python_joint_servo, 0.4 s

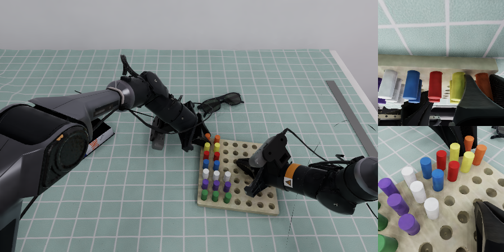R joints 16 109 -28 -36 -47 10, 331 -114 25, 58 60 -55, 71 -70 -1, 0. L joints -28 132 -99 -47 55 -85, 402 -26 31, -5 -64 -77, 100 -5 -2, 21. Camera 25 32 554, 63 -2 -78, -2 -100 2
right.servo_j([0.273, 1.896, -0.486, -0.636, -0.812, 0.172])
right.gripper.move(0.000)
left.servo_j([-0.487, 2.299, -1.724, -0.815, 0.956, -1.490])
left.gripper.move(0.021)

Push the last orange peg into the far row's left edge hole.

right.servo_j([0.275, 1.869, -0.502, -0.674, -0.752, 0.216])
left.servo_j([-0.432, 2.146, -1.618, -0.795, 0.994, -1.500])
